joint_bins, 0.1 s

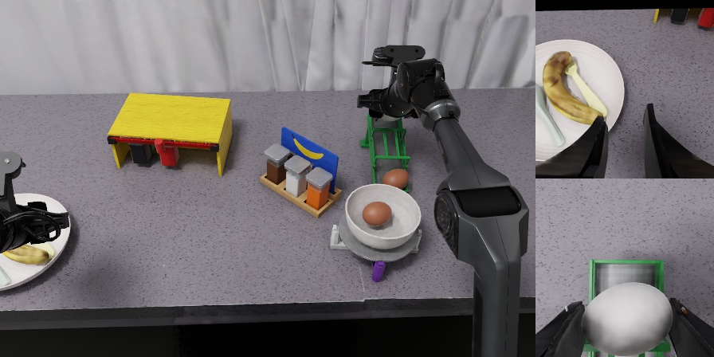R joints 6 123 -124 -5 56 9, 576 -249 127, 64 -2 -77, -3 -100 0, 55. L joints 23 44 -51 -15 55 19, 231 338 185, 74 11 -66, 14 -99 0, 30. Camera -251 0 726, 72 0 -69, 0 -100 0

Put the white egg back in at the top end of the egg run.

128 131 125 128 130 129 130 128 128 128 128 128 128 78
